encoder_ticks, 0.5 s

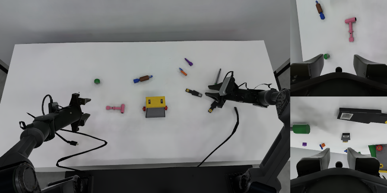R joints -27 139 -64 -94 -58 23, 414 -251 51, 39 76 -52, -89 46 -1, 32. L joints 14 83 -28 -75 27 4, 296 286 170, 55 -32 -78, -79 11 -60, 58. Camera 20 38 954, 38 2 -93, -1 -100 -2
1745,3629,1320,975,1389,2312,32,2208,2997,1728,1193,2359,2098,58

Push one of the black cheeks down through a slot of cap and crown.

1763,3658,1314,969,1371,2293,33,2208,2997,1728,1193,2359,2098,59
